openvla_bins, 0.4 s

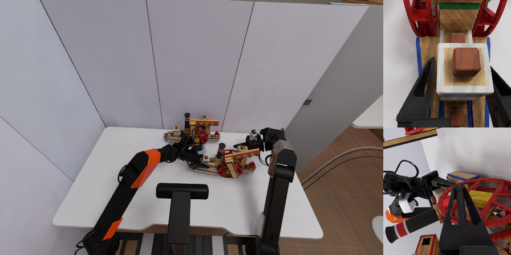R 244 106 884, -90 9 43, 32 80 50, 0. L 88 192 853, 85 40 34, -4 70 -71, 46. Camera 808, 4 -69 -72

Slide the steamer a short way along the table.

128 128 128 128 128 128 0 128 127 128 130 128 128 1
